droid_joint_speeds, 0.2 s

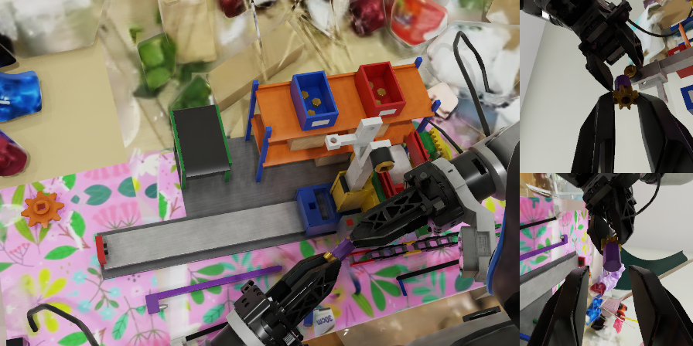R joints -80 -67 102 -10 -43 -36 -32, 174 -11 179, -16 93 -33, -2 33 94, 29. L joints -30 63 -98 -14 77 49 56, 158 30 168, 42 -86 28, 62 5 -78, 17. Camera 20 194 715, 40 -21 -89, -28 -95 10

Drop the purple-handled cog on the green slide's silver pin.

[0.01, 0.05, 0.00, -0.03, 0.04, 0.07, 0.06, 0.65, 0.00, 0.00, 0.00, 0.00, 0.00, 0.00, 0.00, 0.97]
